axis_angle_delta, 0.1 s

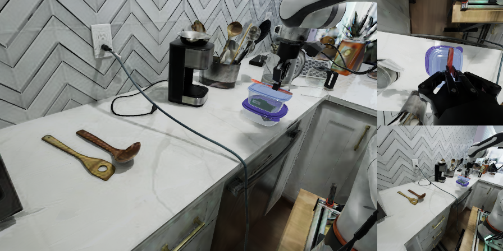R 353 -371 149, 4 2 -100, 2 100 2, 14. Camera 157 518 471, 46 -71 -53, -81 -58 7

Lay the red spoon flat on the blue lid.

position: 0.4 -0.2 -1.2; rotation: -0.69 -0.73 -0.01 1.6; gripper: 0.3
